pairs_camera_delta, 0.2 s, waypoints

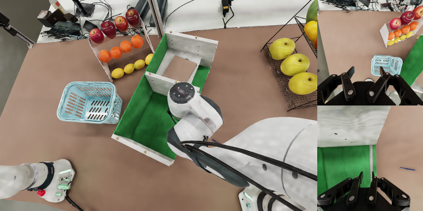R 114 70 728, 14 30 94, 89 37 -26, 33. L -621 -286 592, 16 38 91, 99 -2 -17, 87. Camera 845, -17 -32 -93

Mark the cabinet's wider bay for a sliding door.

R: position x=-9 y=-29 z=-93 rotation rx=+2.1 ry=-4.1 rz=+0.8 grip=-1
